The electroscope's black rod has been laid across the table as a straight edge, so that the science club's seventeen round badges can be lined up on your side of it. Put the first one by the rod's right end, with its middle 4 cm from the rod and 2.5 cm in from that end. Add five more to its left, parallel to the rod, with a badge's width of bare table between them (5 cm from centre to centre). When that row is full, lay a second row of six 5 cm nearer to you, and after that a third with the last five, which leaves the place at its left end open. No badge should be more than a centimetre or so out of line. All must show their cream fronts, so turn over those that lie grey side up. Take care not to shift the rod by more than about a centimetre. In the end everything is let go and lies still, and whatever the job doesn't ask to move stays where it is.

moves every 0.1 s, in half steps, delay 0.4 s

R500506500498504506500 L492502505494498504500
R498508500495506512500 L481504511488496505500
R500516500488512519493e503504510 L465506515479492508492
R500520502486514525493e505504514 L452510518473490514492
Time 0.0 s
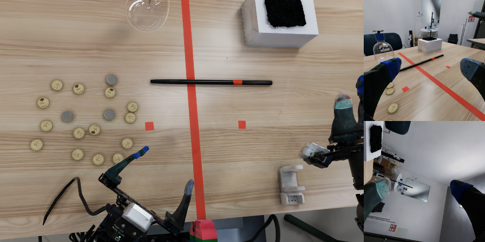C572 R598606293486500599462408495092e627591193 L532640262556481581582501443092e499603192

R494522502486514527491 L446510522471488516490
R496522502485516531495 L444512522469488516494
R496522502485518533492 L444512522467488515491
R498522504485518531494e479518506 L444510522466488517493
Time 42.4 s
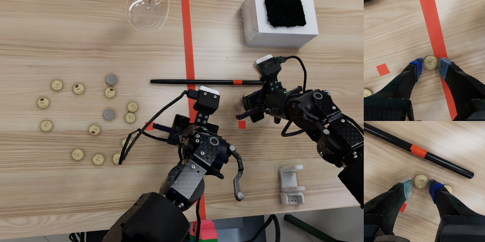C572 R582674303483592535589499545023e610601240 L546674285508592539597502477023e511608224

R494500500500500502510 L506500500500502500511
R494490498500498500507 L506490498500502500507
R492480497 L504480500
R485476491 L494476502502500498500e476496502
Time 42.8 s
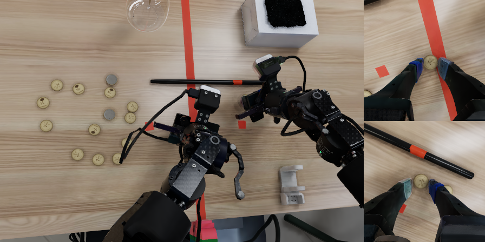C572 R582674303483592535590499544025e610600241 L547674285508592539597501477025e511608224

R484482481498498500500 L476478502504498500500e470496500
R467486467498492502500 L454484504504496502500
R457486462500490502500 L441486505504492502500
R452490454500488502506 L430492500504488502500
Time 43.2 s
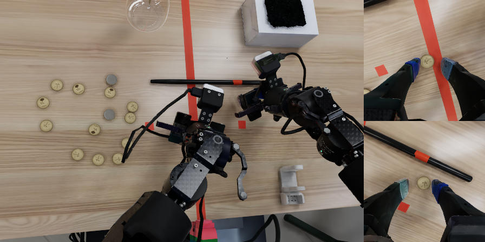C572 R581671304483592536589499546033e610600240 L548671285509592539597500477033e510608224

R448494450498488500506 L424496498504488502500
R446494449498488500507 L422498498504488500505
R444494449500488502500 L422496500504488500505
R438492449500486502505 L422496500504490502505
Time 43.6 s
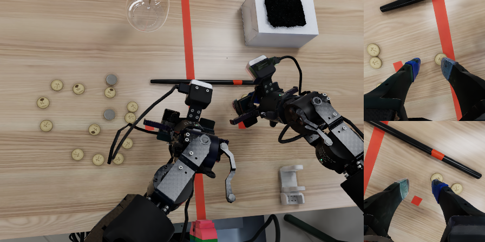C572 R575667299480592535587500549034e612601237 L540668286507590542598501481033e504607223

R440494447498486502500e480516474 L424496500504490502500
R441496455498488502500e476514478 L424498500504488502500e478492476
R445502457498492502500 L426498500504488500500e480492476
R456504472500492502500 L428498498504488500500
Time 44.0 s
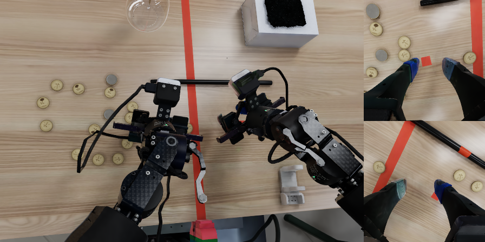C572 R566666290479592534583499556042e611603233 L525667286504589545599501490037e497605218

R458510473498492502500 L426498498504490502500
R471512486 L424498500504490502505
R479516490 L422498500504488500505
R488516497 L422498500504488500505
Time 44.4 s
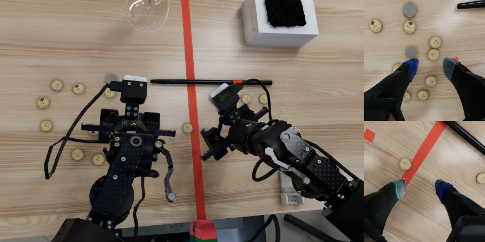C572 R556665283477592532579499561044e608605230 L511666287500588547600501498039e492603214

R490514499 L422500498504488502500
R492508501 L422500498502488502500
R494502502 L424500498502488502500
R496498502 L450498500502492502500
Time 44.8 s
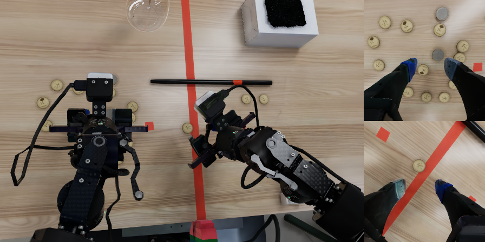C572 R551668280475592531577500564044e605606230 L498665287497586550600501506044e488601212

R496498500 L460502503502494500500
R496498500 L463506505502496498500
L459506505502494502500
L467502511504494502500
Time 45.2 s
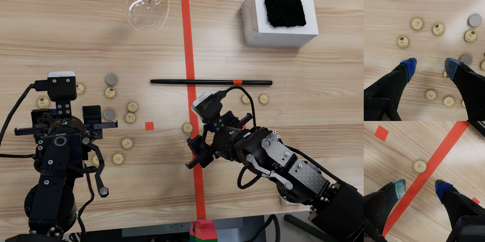C572 R551669280476592530577500563044e603606230 L484664287492585551599501514045e484599211

L475504512
L479504512504496500500
L487502511
L493504509
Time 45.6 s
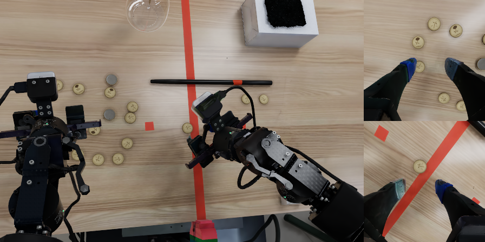C572 R551669280476592530577500563044e603606230 L477666287490585551598502518045e484598212

L495508510
L495510512
L501506512
L505506512
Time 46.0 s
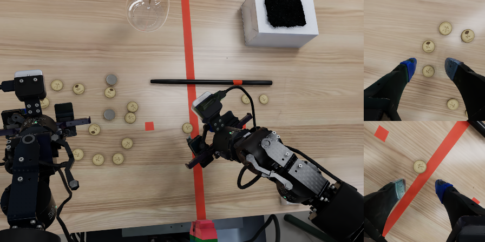C572 R551669280476592530577499563044e603606230 L472667288487584552598503520045e484598213

L509508513
L509508509
L509504507
L510502505
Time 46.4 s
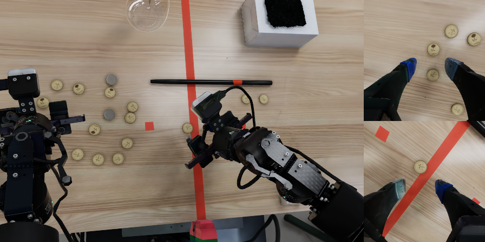C572 R550669280476592530577500563044e603606230 L469668289487584552598502521045e484598215

L510502505
L510502505
L510502505
L510502503
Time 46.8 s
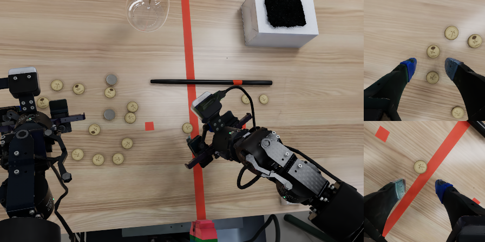C572 R550669280476592530577500563044e603606230 L470669290487584552598502521045e485599216

L510502503
L508500503
L506500502
L506502502
L506502502
L506500502
L506500502
L506500502
L504502500
L506502500
L504500502
L504500502
L504500502
R492510505 L505510506
R485522511 L505520512
R485526515 L505524514
R489524515 L503520516
R493518513 L503514514502498498496
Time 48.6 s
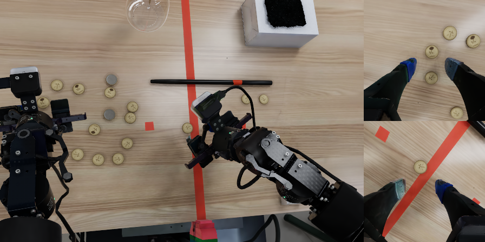C572 R550669280475592530577500563044e603606231 L470669290487584553598502520045e485599217

R495512510 L503510512
R500506506500498498468 L504506506500500498468
R504506500498498498468 L504506498498500500470
R504506496498500500480 L504506496498502500482
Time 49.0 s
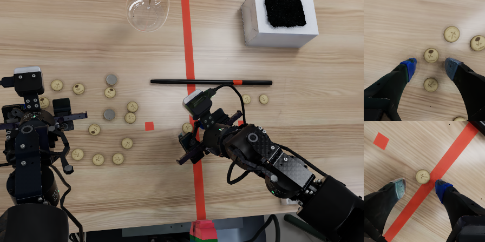C572 R547674282475592530577500563044e598606233 L470673292487584553598502520045e487600221

R504504496498500500489 L504506496498502500490
R504482496498500498489e519496510 L504484496498500500490
R504458498500500498489e527494510 L504462494498500500490
R504464504 L502468496
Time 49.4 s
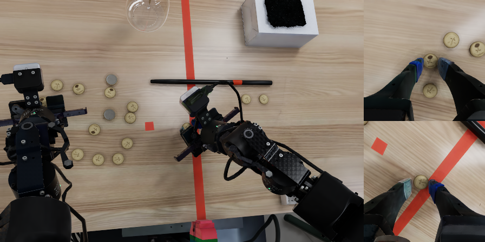C572 R546674284475592531577499564023e597606234 L470673294487583554598501521023e488600223

R502484506 L487488493
R506500500 L491504489
R508502501 L493502493
R508502501 L494502496
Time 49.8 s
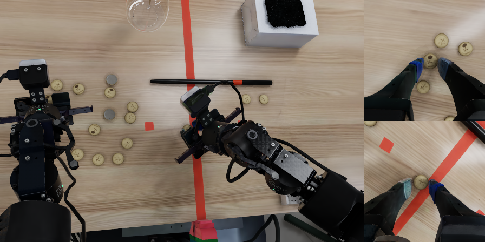C572 R545670283474592530577500564023e599605235 L473669295489583554598500519023e487600221

R506502500 L492500495
R506502500 L494500496
R504500500 L494500496
R504500500 L492502495
R504500500 L492502495
R504500502 L494500498
R504502502 L494500498
L494500498
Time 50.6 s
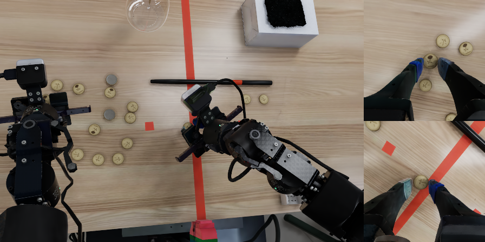C572 R545669283474592531576500564023e600605235 L472669294489584554598501519024e486599220

L494500496
R509496507 L494500496
R519494514500502500490 L494500498
R536494523500506500490 L494500498
R542494531500508500490 L496500498
R549494538500508500490 L496500498
R551496538500508500490 L496500498
R557500539500508500490 L496500498
R557502539500508500490 L496500498
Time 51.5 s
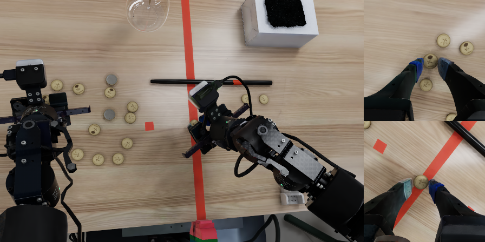C572 R550669286476592531578499563023e602605236 L472669294489584554598501519024e486599220

R551504540502508500490 L508496499498502500490
R545510538502508500490 L522494502498506500490
R535514533500508500490 L544492506500512500490
R530516528500506500490 L558494505500514500490
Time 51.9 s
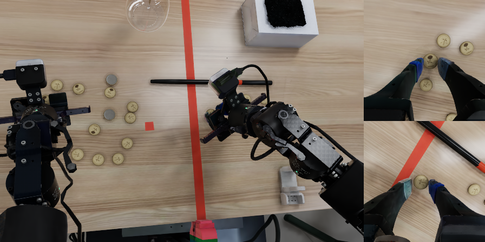C572 R559668292477592531580500560023e606603238 L472669294489584554598501519024e486599219

R516516523 L574498502500518500490
R507518519500504500490 L582500503500520498490
R497514512 L588502503498522498490
R495512508 L586500505498520498490
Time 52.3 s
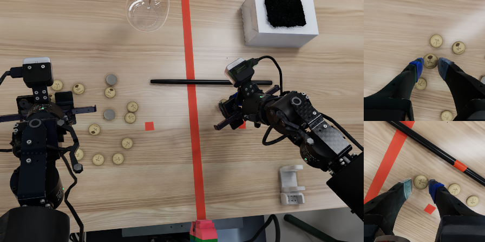C572 R568670299479592533583499556023e607602240 L476667295490584554599501516024e486599219

R496506504 L586500507500520498490
R496502504 L586498507500520498490
R496500502 L586498507500520498490
R496500502 L587496511502520498490
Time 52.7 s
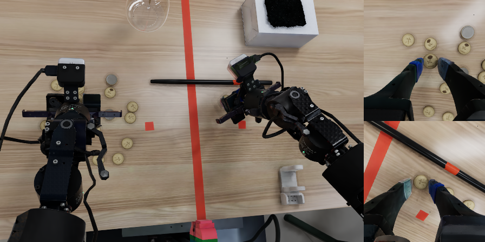C572 R570673302479592533584499554023e605601243 L489667295496584554600502504024e488601218

R496500502500500502514 L587496513502520498490
R496500502500500502510 L587496511500520498490
R498490500500500500507 L585494513502520498490
R500480500 L587494513502520498490
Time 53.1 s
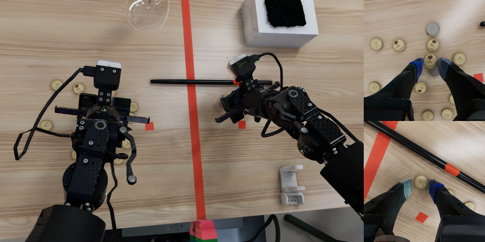C572 R569674303479592533584499554023e604601243 L503667295503584553600502492024e491602219

R506472498502504502500 L585496513502520498490
R523474494500508500500 L585496511500520498490
R539478487500512502500 L583498511500520500490
R545478486504516502500 L587496511502520498490
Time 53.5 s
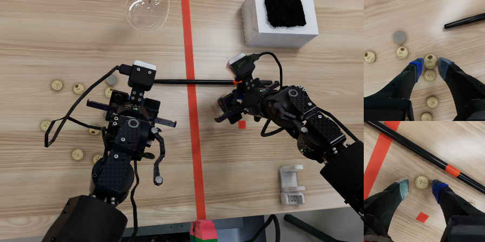C572 R569673303479592533584499555033e604601243 L518667296510584553598501479024e495604222

R560482481504520500500 L589498511502520498490
R558482479502520502500 L587498511502520498490
R560482479502522502500 L581496511502520498490
R562482481504522502500e532500454 L577496512502518498490
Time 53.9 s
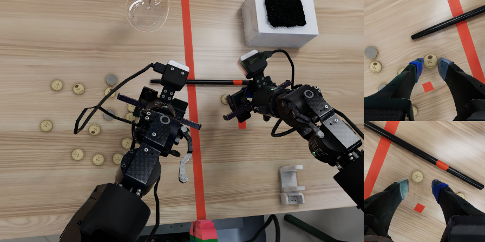C572 R574667302481591536587499550033e610601240 L532668298516585551595501468024e501605226

R562482479504520502500e528500454 L563496511502516498490
R562482479502522500500 L555496508502514498490
R564482479502522500500 L540496507502510500490
R560480481504520502500 L530498506502506500490
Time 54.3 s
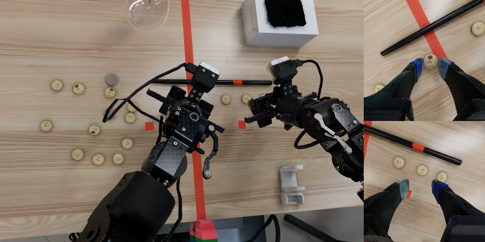C572 R585664299485590541593499536033e618600233 L546669299522585548590501457024e508605230

R564482481504522500500 L520496506
R558482483504520500500 L512496503
R537488487502512500500 L508496503
R531490490502510500500 L508496503e493494511
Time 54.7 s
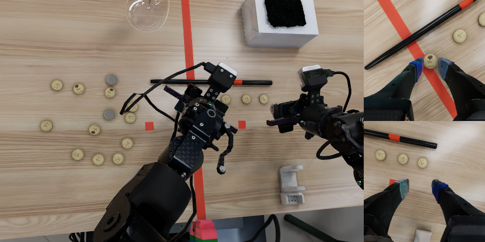C572 R597660295491589544598499522033e624599225 L554669299525585547587501451024e512605233

R529490492502510502500 L508496503e491492513
R533490493502510500500 L502496506
R523494494502508500500 L493496509
R517496493502506500500 L498498506
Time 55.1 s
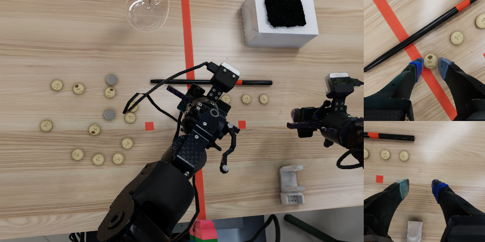C572 R607657293496589546599499511033e629596219 L556669299526584547587500451024e513604234

R516496495502506500500 L500498504
R518494495502506500500
R516494495
R512496497500504500500
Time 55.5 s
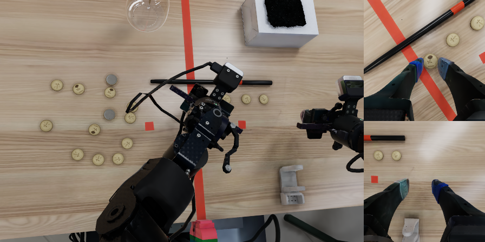C572 R612656291498588547600499505033e630595217 L556669300527584547586500450024e513604235

R510496497
R510496497502504500500
R510498497 Le491494507
R504500498 Le491496507
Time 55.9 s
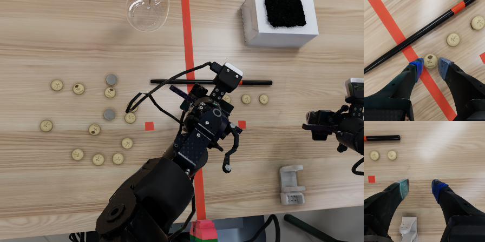C572 R614655291500588548600499502033e631594216 L556669300527584547586501450024e513604236

L496500502
L496498504
hold
hold
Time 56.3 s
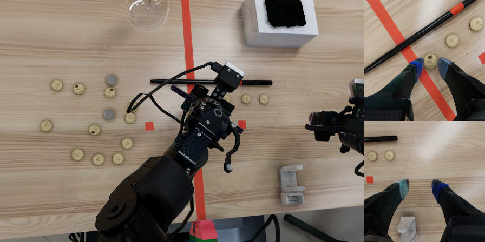C572 R616654290501587549600499501033e632594215 L557669300527584547586500450024e512603236

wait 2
L502516506
L505530512
L509526509
L522510506
L520502504
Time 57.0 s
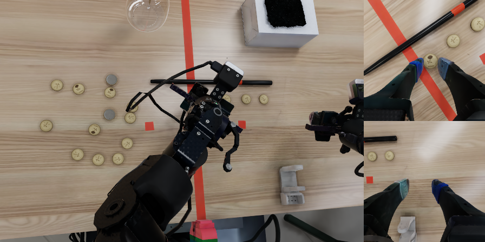C572 R616654290501587549600499500033e632594215 L556669300526584548587501450024e512603237

L512500501
L510500497
L508500497
L508500497498502498514
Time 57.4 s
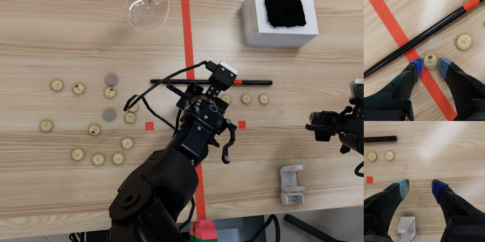C572 R616654290501587549600499500033e632594215 L555673302525584548587502451024e516602239

L508500497498502498511
L506490496500502498507
L506480496
L492476495500498498500e466498501
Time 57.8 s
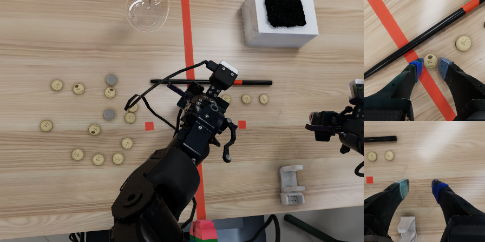C572 R616654290501587549600499500033e632594215 L556673303525584548587502451025e517602239

L475484492498494500500e458496499
L450488492498492504500
L440484497498488502500
L431490490496486502505
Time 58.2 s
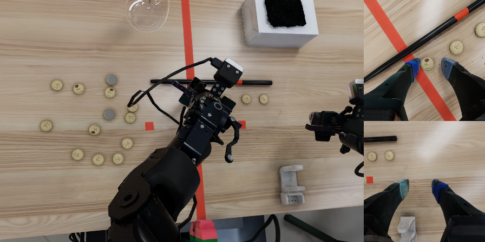C572 R616654290501587549600499500033e632594215 L557670303527583548587501450033e515602239

L425496486496484502505
L421500484496482502506
L423500484496482500500
L423500484496482500500
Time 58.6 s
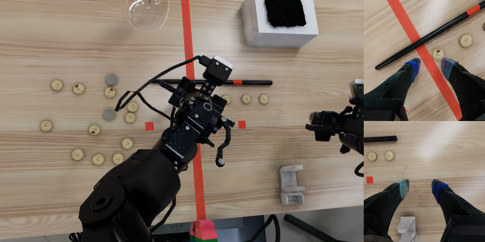C572 R616654290501587549600499500033e632594215 L549667302523584549589501455034e506601238

L423498484496482502500
L423498484496484502500
L425498484496484502500
L423500486496482502506
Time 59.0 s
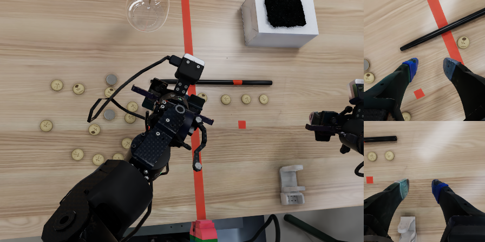C572 R616654290501587549600499500033e632594215 L535666300518585550594501466040e498601233

L427500484496484502506
L451500488498490502500
L458504493498490500500
L462506495498490500500
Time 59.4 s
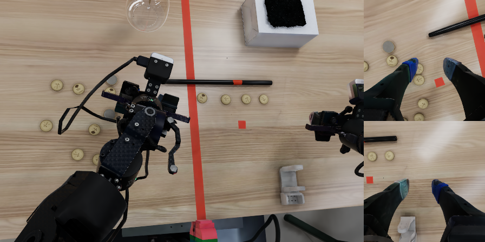C572 R616654290501587549600499500033e632594215 L521665298511586550597501477041e491599229

L464506497498492500500
L468508495498494500500
L474510498498494500500
L476510498498494500500
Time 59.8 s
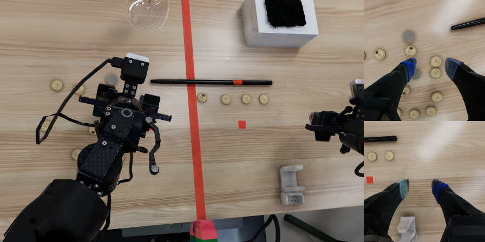C572 R616654290501587549600499500033e632594215 L512664297507587549599501484045e487598227

L486508499
L492508503
L492510503
L494510505500498500500
